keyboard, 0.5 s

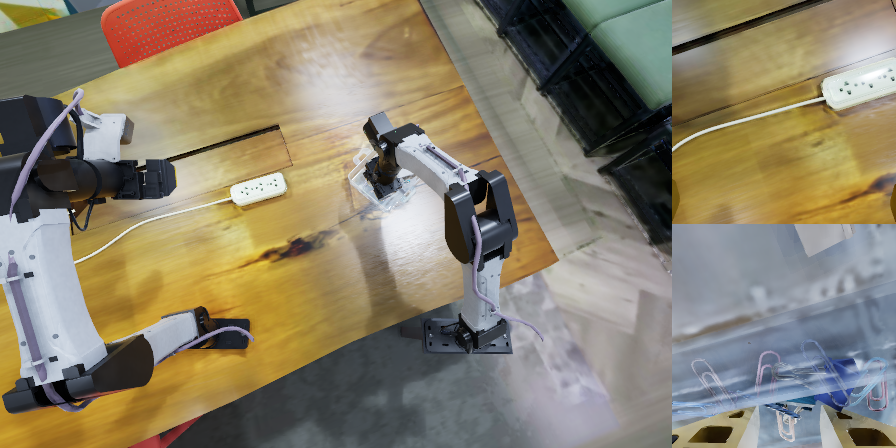R 106 839 363, -12 99 -1, 47 4 -88, 26. L -355 543 260, 1 88 47, 100 -1 0, 94. Camera 855, 0 95 30, 100 0 0

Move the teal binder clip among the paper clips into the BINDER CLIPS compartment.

R> d1 f1 w1 e1
